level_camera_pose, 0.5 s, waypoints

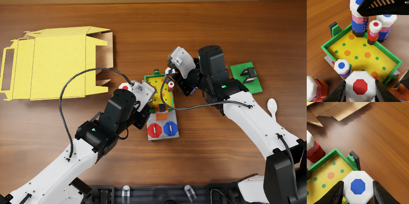R 59 762 347, -60 64 48, 62 0 78, 31. L -26 765 254, 46 64 61, 79 1 -61, 31. Camera 917, 0 95 31, 100 0 0
R515690337440564548562500578031 L494691313546564561579501439031

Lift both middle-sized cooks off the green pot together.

R514684338440564548562499578020 L494685314547564561579501438020
